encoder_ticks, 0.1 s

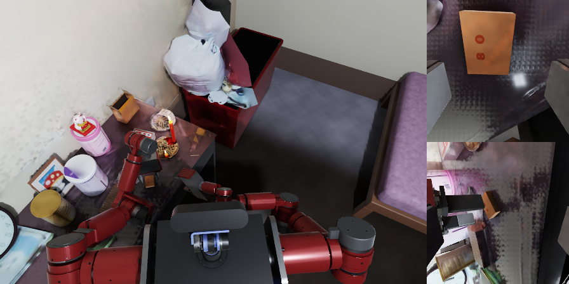R joints 146 -110 8 81 18 -63 -44, 373 116 110, 48 63 -61, -38 -48 -79, 78. L joints -127 -110 111 -84 -6 131 -43, 426 275 61, -15 -4 -99, 17 -99 2, 66. Camera -131 -9 1182, 55 -2 -84, -7 -100 -2
3704,796,2145,2968,2253,1326,1551,78,598,799,3316,1097,1974,3541,1560,66

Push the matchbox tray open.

3704,796,2145,2968,2253,1326,1551,78,603,803,3326,1090,1977,3541,1568,66
